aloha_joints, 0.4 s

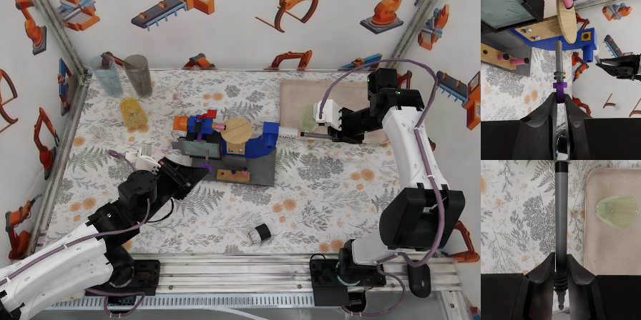R joints -4 86 82 -69 -32 -88, 323 -269 209, 27 51 -82, 96 -10 26, 12. L joints -47 39 22 4 -13 -73, 215 87 210, 81 -53 -24, 2 -39 92, 8. Camera -172 7 954, 49 -2 -87, -1 -100 2
[-0.812, 0.688, 0.377, 0.069, -0.231, -1.271, 0.08, -0.065, 1.506, 1.437, -1.212, -0.552, -1.539, 0.13]

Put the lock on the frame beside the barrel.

[-0.974, 0.977, 0.436, 0.384, -0.345, -1.337, 0.00, -0.066, 1.506, 1.437, -1.212, -0.552, -1.539, 0.00]
